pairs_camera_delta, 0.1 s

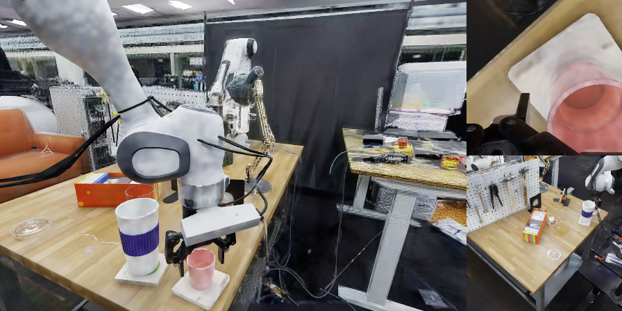R -68 246 503, -3 95 30, -90 10 -42, 86. Camera 438, 3 -95 -30

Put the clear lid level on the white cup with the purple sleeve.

position x=-1 y=-24 z=-7 rotation rx=+0.2 ry=+0.1 rz=+0.1 grip=-1
